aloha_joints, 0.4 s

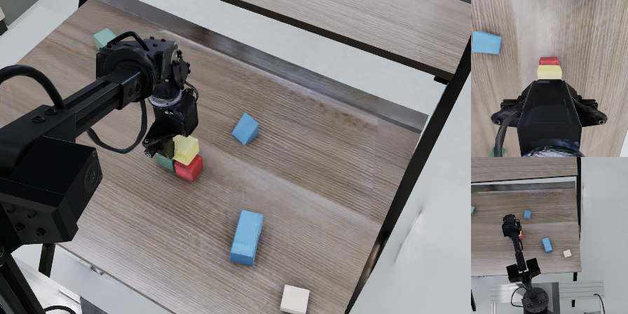R joints 15 10 21 0 60 105, 297 85 66, 0 0 -100, -100 1 0, 30. Camera 25 -164 592, 47 26 -85, 49 -87 0
[0.255, 0.172, 0.361, 0.007, 1.040, 1.824, 0.53]

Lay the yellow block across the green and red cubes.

[0.258, 0.198, 0.386, 0.005, 0.994, 1.827, 0.43]
